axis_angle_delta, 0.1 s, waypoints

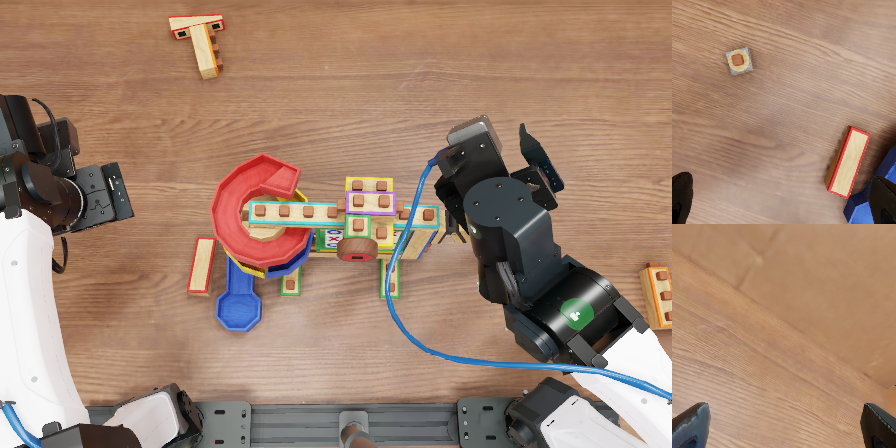R 308 -153 318, 92 -12 -38, 14 -79 60, 73. L 273 345 221, 29 8 -95, 30 -95 1, 83. Camera 26 42 910, 31 -2 -95, -1 -100 2

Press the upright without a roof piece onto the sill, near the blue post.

right position: 2.1 -5.2 -0.8; rotation: 0.34 0.67 -0.66 16.7
left position: 0.1 0.1 0.1; rotation: 0.40 -0.72 -0.57 0.5; gripper: 8.3
